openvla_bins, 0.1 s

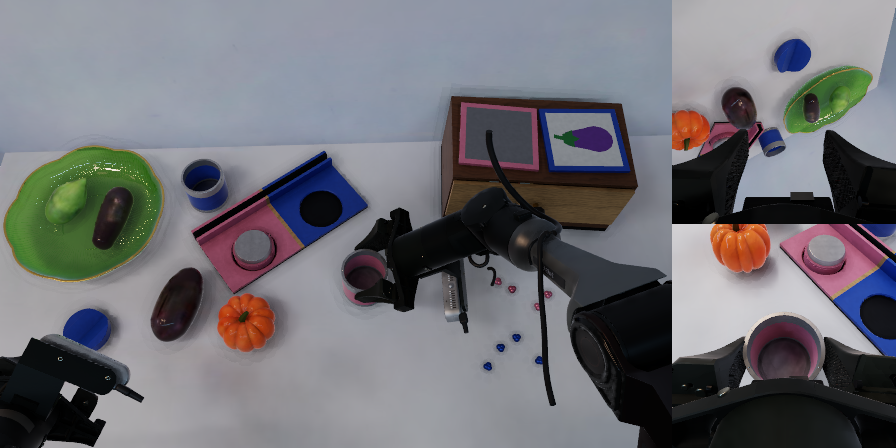R 43 71 869, -67 34 66, 1 -89 46, 66. L -307 167 672, -10 -18 98, -87 -45 -17, 57. Camera 855, -2 -49 -87

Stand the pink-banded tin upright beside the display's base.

128 130 131 128 127 128 125 128 128 128 128 128 128 148
